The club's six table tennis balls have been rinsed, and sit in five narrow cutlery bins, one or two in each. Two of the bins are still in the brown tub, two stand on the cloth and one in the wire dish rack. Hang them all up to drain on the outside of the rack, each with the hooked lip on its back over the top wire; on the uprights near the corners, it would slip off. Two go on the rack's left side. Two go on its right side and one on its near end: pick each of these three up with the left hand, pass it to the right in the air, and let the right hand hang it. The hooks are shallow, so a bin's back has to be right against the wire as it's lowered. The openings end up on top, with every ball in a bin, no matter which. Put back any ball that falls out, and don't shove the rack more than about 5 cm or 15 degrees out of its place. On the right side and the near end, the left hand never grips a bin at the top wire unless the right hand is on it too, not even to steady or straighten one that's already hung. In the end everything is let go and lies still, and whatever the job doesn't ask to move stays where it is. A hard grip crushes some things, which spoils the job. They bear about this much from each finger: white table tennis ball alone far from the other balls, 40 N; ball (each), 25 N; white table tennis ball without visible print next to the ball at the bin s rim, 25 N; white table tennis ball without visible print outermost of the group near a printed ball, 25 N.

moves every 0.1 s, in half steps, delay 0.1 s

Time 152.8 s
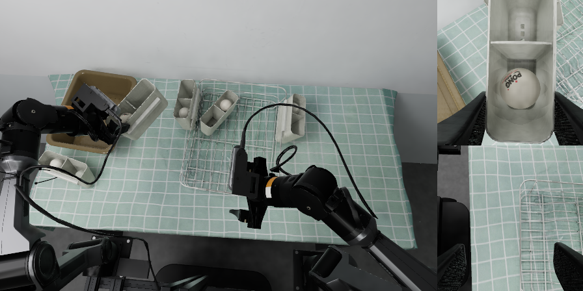C567 R511661286449585515512490599074 L440659331546577545572497431051

R501512486496494496500 L565498438507530514490
R501512490 L563498440507530512490
R500512492 L559498441507530512490
R500510492 L559496439505530512490
R500510492 L553496443505526512490
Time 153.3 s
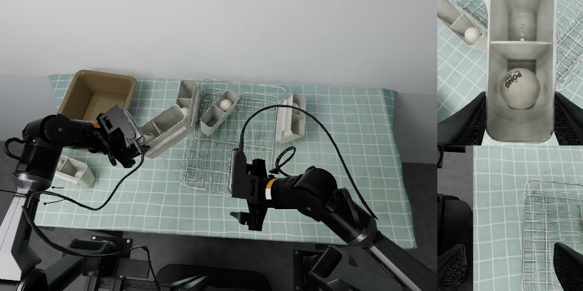C567 R510661285450585514510490599074 L455661319549580535553504415051

R500510494 L551498441505528512490
R500508496 L551502439505530512490
R500506498 L543500448505528510490
R500504498 L543502446503528510490
L547506441503532510490
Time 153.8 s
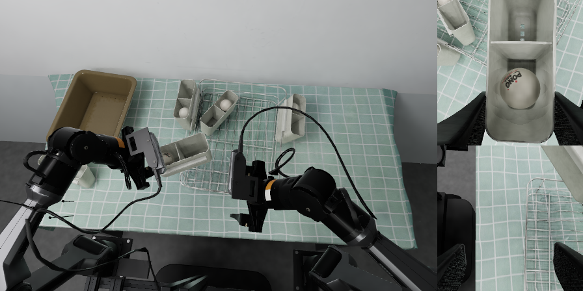C567 R511662284450586512509491599074 L466663307549584524531509405051

L535504452502526508490
L533512452503528510490
L533518452503528510490
L526516465500522508490
L523522475500518506490
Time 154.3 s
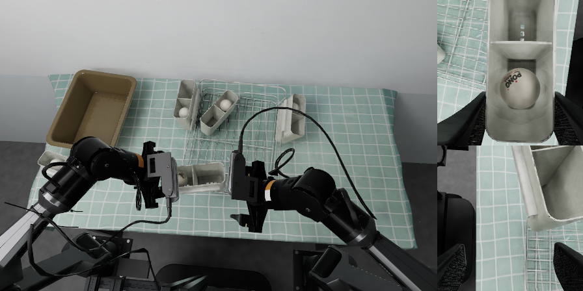C567 R511662284450586512509491599074 L475665295547587513508511401051

L521526481500516506490
L519528481502516506490
L517524485502514506490
L510512493502508504490
L508510498502506502490
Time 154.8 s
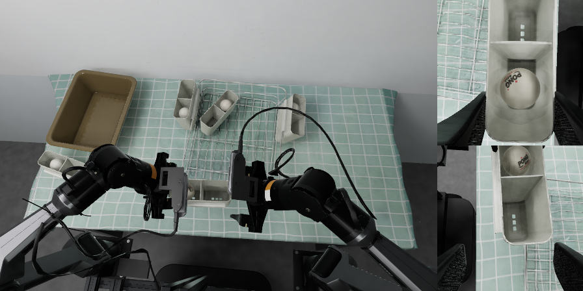C567 R511662284450586512509491599074 L479671290545589507497509400051

L506510498502506502490
L508514498502506502490
L508514498502506502490
L508512498502506502490
L506512498502506502490
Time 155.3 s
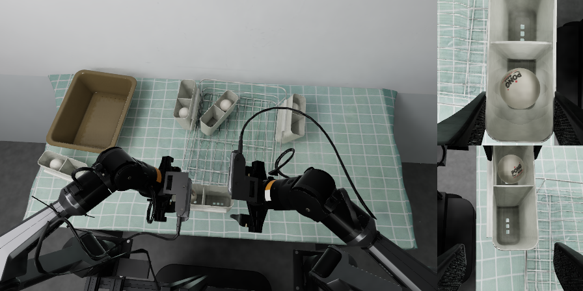C567 R511662284450586512509491599074 L480674289543590505493509401051

L506508498
L504504502
L502500504
L500498506
L500498504
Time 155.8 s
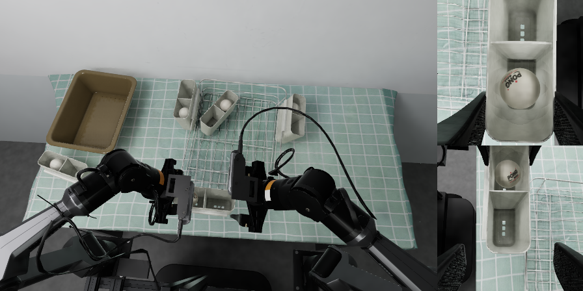C567 R511662284450586512509491599074 L481676288543590504490508401051

L500496504
L500498504
L500498504
L502496502
hold
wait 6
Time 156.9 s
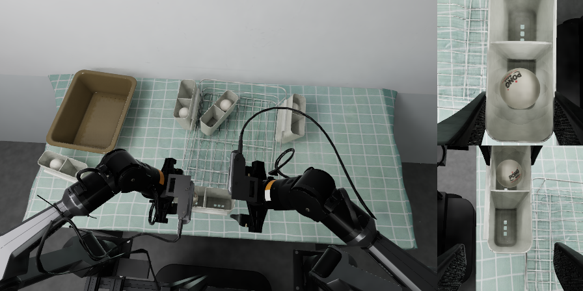C567 R511662284450586512509491599074 L481675288543590504490510401051

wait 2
R486524509498502500500
R475548515496504502500
R467560518496506502500
R463558516498506504500
R467540512500504504500
R472528510502504506500
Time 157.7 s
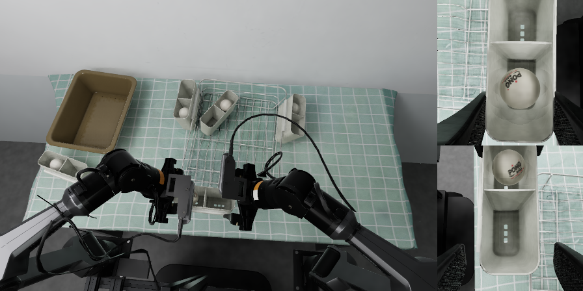C567 R506673285452587510510494599074 L481675288543590504490510401051

R480516507502502506500
R484510507
R490502505500502504462
R492498504500502504462
R494496502500502502477
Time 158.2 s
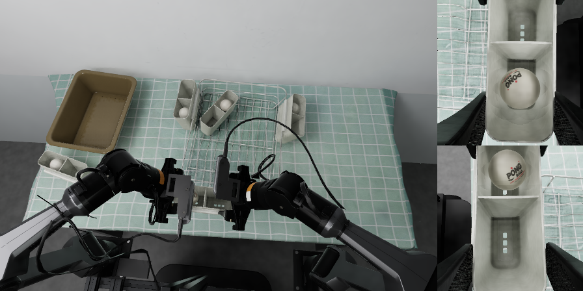C567 R504677286451586511511494599055 L481675288543590505490510401051

R494496504502502502486
R494496504502502504486
R494496504502502504486
R496496504 L500500500500502500523
R496496504 L500500500500502500523
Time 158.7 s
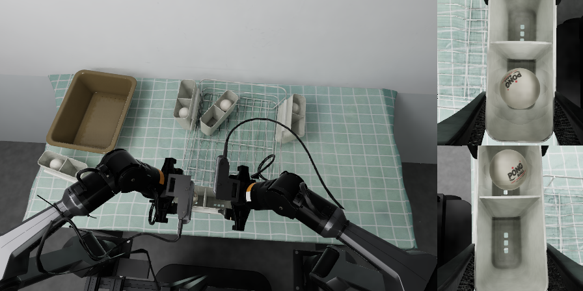C567 R504677286451586511511494599051 L481675288543590505490510401054

R496496502 L500500500500500500516
hold
hold
hold
hold
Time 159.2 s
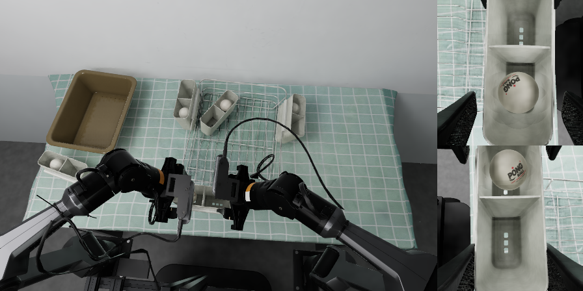C567 R503677286450586512512493599051 L481675289543590505489510401072

R510498499 L494492498
R520498497500498498490 L490482497
R542496492 L480464497500500498500
R561494489 L472446496
R569488488500500500490 L474452509502492496500
R567482488500504502490 L483464523504486494500
R562474491500510502490 L495484546504476494500
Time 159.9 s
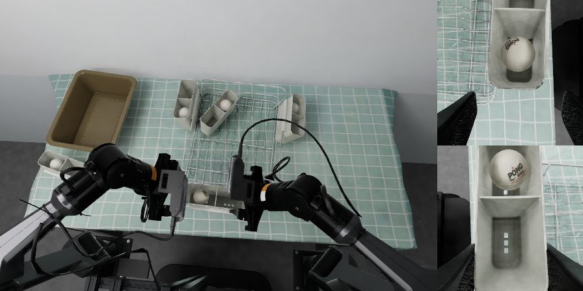C567 R512676286450586513513493599051 L478669289544590505491510401072

R558472493498516504490 L501492564502470494500
R552470497498520504490 L510502582502464496500
R548470497498522504490 L517512591500460498500
R534476498498518502490 L514512575500468498500
R530476500498520504490 L512514575500468500500
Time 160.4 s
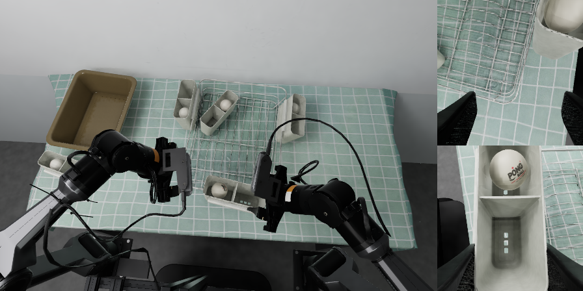C567 R523671286450584519526494596051 L480669302544589514511510401072

R530472504498522504490 L512518581500466500500
R532470506500522504490 L512518581500466500500
R532468506500524504490 L513520585500466500500
R532470508500526504490 L513522587500464500500
R531470508502526502490 L515522587500464500500
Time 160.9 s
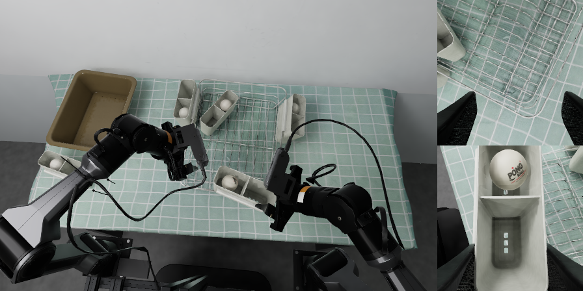C567 R528667287451583525541497591051 L484673316540590520531508405072

R533472510502528502490 L515524589500464500500
R537470512502530504490 L515524589500464500500
R533474512502526504490 L510520578502468500500
R535474512502530504490 L510520578502468500500
R539472514502534504490 L510520580500468500500
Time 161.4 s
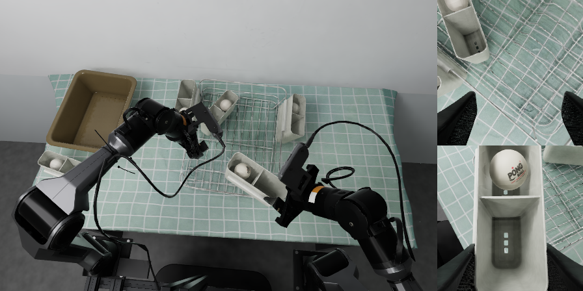C567 R534663289454582534558498582051 L488680331533590527551506414072

R545470518500540504490 L513522583500466500500
R547470519500542504490 L510522580500468502500
R547472519500542506490 L508518570502472500500
R547472519502542506490 L505514562502474500500
R547476519502542506490 L503512554502478500500
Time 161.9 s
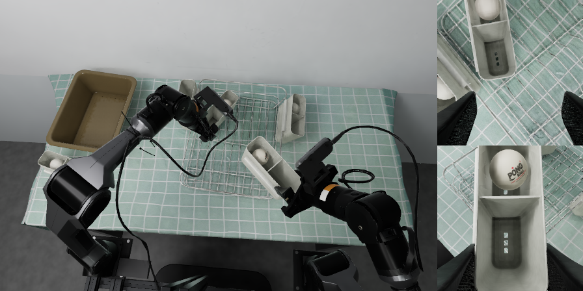C567 R541659293461581545578502563051 L492685345527591531566506425072

R547478521502542506490 L501510550502480500500
R547482521500542506490 L498508540500482502500
R547484521502542506490 L496504534500484502500
R545490524502542506490 L494504528500486502500
R545496526502542506490 L493504526500488502500
